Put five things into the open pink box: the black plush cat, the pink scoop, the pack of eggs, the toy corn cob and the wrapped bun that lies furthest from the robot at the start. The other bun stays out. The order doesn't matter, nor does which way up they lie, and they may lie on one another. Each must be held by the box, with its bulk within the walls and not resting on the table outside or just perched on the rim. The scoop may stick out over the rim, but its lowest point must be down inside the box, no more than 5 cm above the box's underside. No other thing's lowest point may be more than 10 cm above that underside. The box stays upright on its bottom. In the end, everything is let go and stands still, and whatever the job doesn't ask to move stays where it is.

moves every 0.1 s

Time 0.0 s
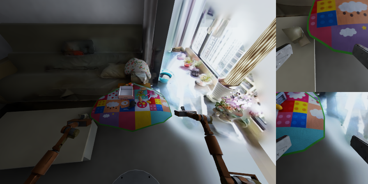C545 R609700385499574567600500502084e616650252 L382709364497574567600501503084e383650231 E500545

B505502494
R498499500 L498498503 B509503490
R498499500 L498498503 B514505487
L499499502 B517506483
L498499502 B518507482
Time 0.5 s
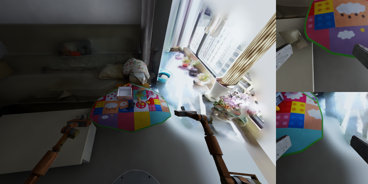C546 R609704382500574567600500501084e614654249 L382713364498575567600501502084e381654231 E500545

L498499502 B518507482
B518507482
B517507482
B517507482
B517507482
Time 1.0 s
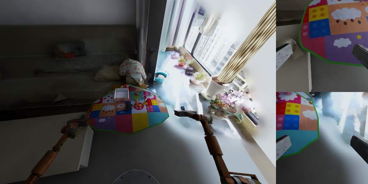C545 R608703382500574567600500501084e614653249 L381712363498574567600501502084e381653230 E500545

B518507482
B518507482
B518506482
B518506482
B517506482
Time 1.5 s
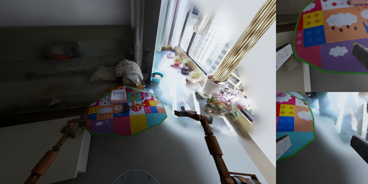C545 R608706381500574567600499501084e614656248 L381715362498574567600501502084e381656229 E500545

B517507482
B517507481
B518507481
B518507482
B518507482
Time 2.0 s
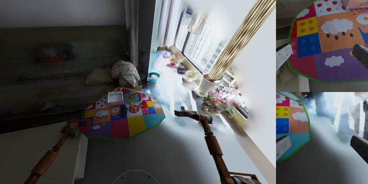C545 R607699381500574567600499501084e612649248 L379709363497574567600501502084e379649229 E500545

B518507482
B517507482
B517507481
B517507481
B517507481
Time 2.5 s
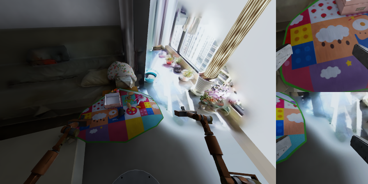C546 R605703378501574567600499499084e608654245 L377713363499574567600501501084e375653230 E500545

B518507482
B518507482
B518507482
B518507482
B517506482
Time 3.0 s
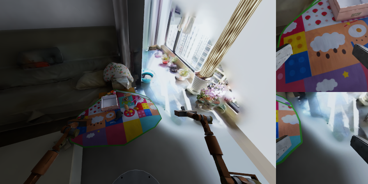C545 R610700384500574567600499500084e614650251 L382710366498574567600501502084e381650233 E500545

B517506482
B517506482
B517507482
B518507482
B518507481
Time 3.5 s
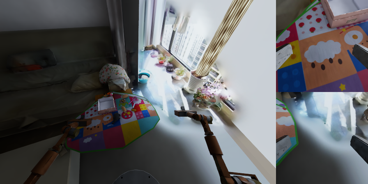C545 R611699386499574567600499501084e617649253 L383709366497574567600501503084e384649233 E500545

B518507481
B517507481
B517507482
B517507482
B517507482
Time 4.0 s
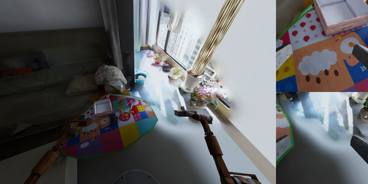C545 R606701389500574567600499501084e611651256 L378710371498574567600501502084e378651238 E500545

B518507482
B518507482
B518507482
B517507481
B517507482
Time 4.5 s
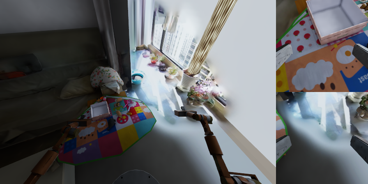C545 R606699384500574567600499501084e611649251 L378708365498574567600501502084e378648232 E500545

B517506481
B517506482
B517506482
B518506482
B518506482
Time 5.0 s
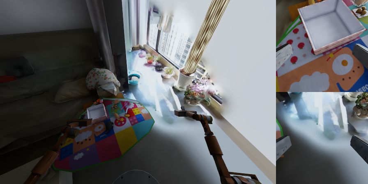C546 R607703382500574567600499501084e612653249 L379712364498574567600501502084e379653231 E500545

B518506481
B518506481
B518505481
B518505482
B518505482
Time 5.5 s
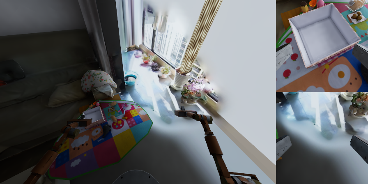C546 R604708377500574567600499501084e609658244 L376718359498574567600501502084e376658226 E500545

B518505482
B518505482
B518505482
B518505482
B518506482
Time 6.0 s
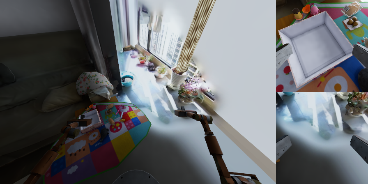C545 R610700380500574567600499500084e615650247 L382710363498574567600501501084e381650230 E500545

B518506482
B518506481
B518505481
B518505481
B518505482
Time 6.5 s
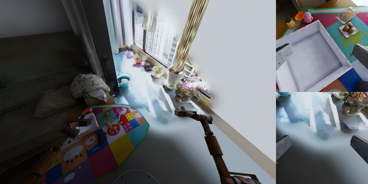C545 R608702380500574567600499501084e613652247 L380711362498574567600501502084e380652229 E500545

B518505482
B518505482
B518505482
B518506482
B518506482
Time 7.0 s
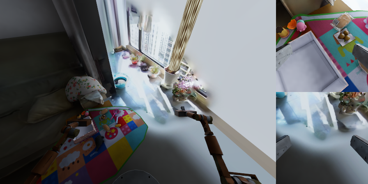C546 R606701379500574567600499501084e611651246 L378711361498574567600501502084e378651228 E500545

B518506481
B518505481
B518505482
B518505482
B518505482
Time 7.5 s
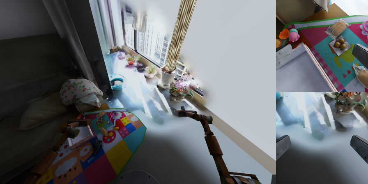C545 R607700380500574567600499501084e613650247 L380710361497574567600501502084e380650228 E500545

B518506482
B518506481
B518506482
B518506482
B518505482
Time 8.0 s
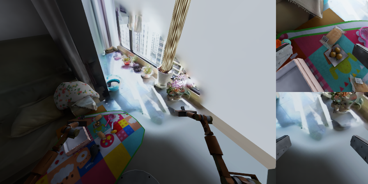C546 R607702382500574567600499501084e613653249 L380712364498574567600501502084e380652231 E500545

B518505481
B518505481
B518505482
B518506482
B519506482
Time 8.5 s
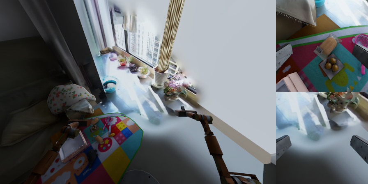C545 R607702384500574567600499501084e613652251 L380712366498574567600501502084e380652233 E500545

B519506482
B519506482
B518505482
B518505481
B518505481
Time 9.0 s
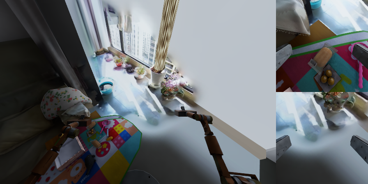C546 R606702384500574567600499501084e611652251 L378711366498574567600501502084e378651233 E500545

B513504487
B509503492
hold
hold
hold
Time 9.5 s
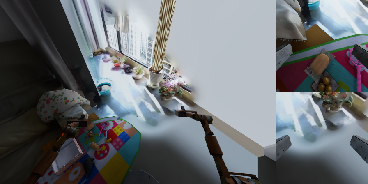C545 R607703381501574567600499500084e610653248 L379712366498574567600501501084e377653233 E500545

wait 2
L503502499499501501500e501500501
L512509495496505503500e505501503
L522517491492509505500e509502506
L532522487489513507500e513502509
L541525482487518509500e516502511
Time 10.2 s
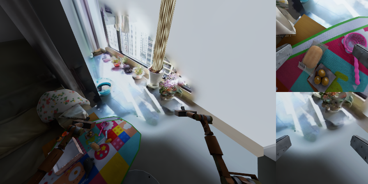C545 R607703381501574567600499500084e610653248 L389720360501583556598511483084e382653236 E500545

L547527477486521510500e519502512
L550526473485524510500e521502513
L552523470483527510500e523501515
L551518468483529509500e523500517
L548514468485529508500e523499515
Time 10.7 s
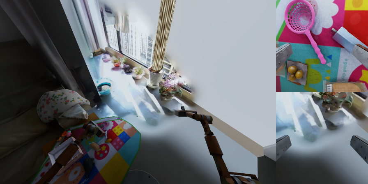C545 R607703381501574567600499500084e610653248 L414732346505596529577515438084e392654243 E500545

L543510468486529507500e522499514
L538505469486527506500e521498513
L531501473488524506500e518498512
L525499479491520504500e515498509
L517499485493515502500e511498507
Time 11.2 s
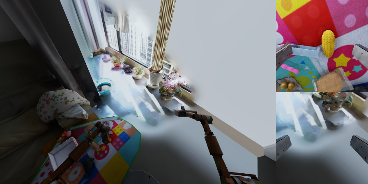C545 R607703381501574567600499500084e610653248 L432735330502600504537503407084e402653249 E500545

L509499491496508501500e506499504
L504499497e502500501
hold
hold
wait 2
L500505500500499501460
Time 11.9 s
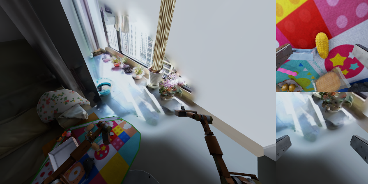C545 R607703381501574567600499500084e610653248 L435735328501600500530500405073e403653250 E500545

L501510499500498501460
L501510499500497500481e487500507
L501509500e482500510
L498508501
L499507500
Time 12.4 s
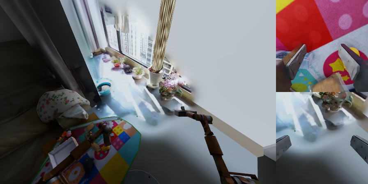C545 R607703381501574567600499500084e610653248 L435740327500600500533500405043e399653252 E500545

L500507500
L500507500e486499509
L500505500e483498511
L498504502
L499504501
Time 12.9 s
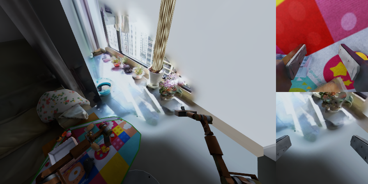C545 R607703381501574567600499500084e610653248 L435743327500600500533500405043e395652256 E500545

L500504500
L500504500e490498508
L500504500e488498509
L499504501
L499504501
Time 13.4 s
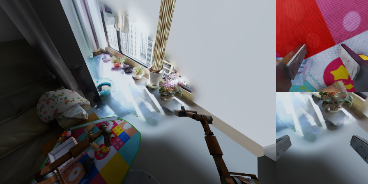C545 R607703381501574567600499500084e610653248 L435746327500600500533500405043e392652258 E500545

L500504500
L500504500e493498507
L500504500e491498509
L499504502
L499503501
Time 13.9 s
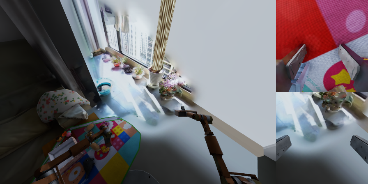C545 R607703381501574567600499500084e610653248 L435748327500600500533500405043e390651260 E500545

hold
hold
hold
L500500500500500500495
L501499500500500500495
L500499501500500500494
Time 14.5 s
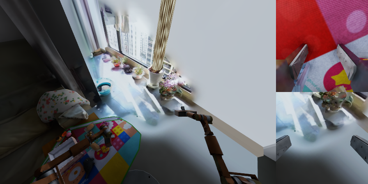C545 R607703381501574567600499500084e610653248 L435748327500600500533500405037e390651260 E500545

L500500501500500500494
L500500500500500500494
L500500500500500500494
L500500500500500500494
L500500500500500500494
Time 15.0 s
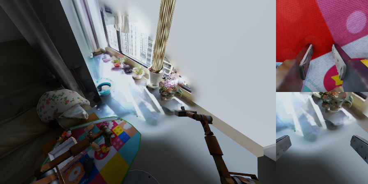C545 R607703381501574567600499500084e610653248 L435748327500600500533500405025e390651260 E500545

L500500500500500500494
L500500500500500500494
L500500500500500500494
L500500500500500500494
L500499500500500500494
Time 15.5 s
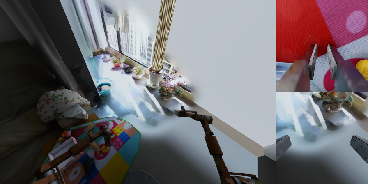C545 R607703381501574567600499500084e610653248 L435748327500600500533500405013e390651260 E500545

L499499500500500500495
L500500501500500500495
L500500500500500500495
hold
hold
